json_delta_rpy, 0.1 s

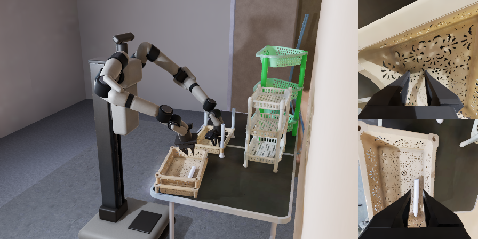R 464 -258 141, 13 34 -93, 97 14 19, 25. L 506 117 17, 1 -5 -100, -95 31 -2, 33. Camera 918 -1653 842, -32 88 -34, 94 34 0

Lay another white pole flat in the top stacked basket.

{"right": {"position": {"x": -1.4, "y": 1.2, "z": 4.2}, "rotation": {"roll": 1.3, "pitch": 0.3, "yaw": 0.2}, "grip": 0.29}, "left": {"position": {"x": 0.3, "y": -0.4, "z": 0.6}}}
